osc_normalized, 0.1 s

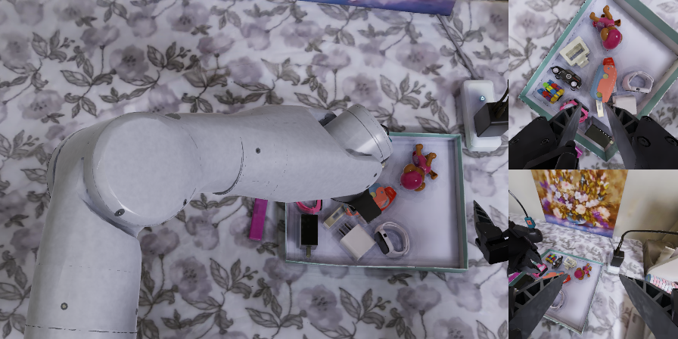R 360 -299 205, 80 22 -56, 28 -96 2, 78. L 397 -90 78, 9 -12 -99, -80 -60 0, 35. Camera 97 40 1091, 32 1 -95, 3 -100 0

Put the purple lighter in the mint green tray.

[0.000, 0.000, 0.000, 0.000, 0.000, 0.000, -1.00, -0.006, 0.062, -0.003, -0.002, -0.011, 0.111, 0.13]
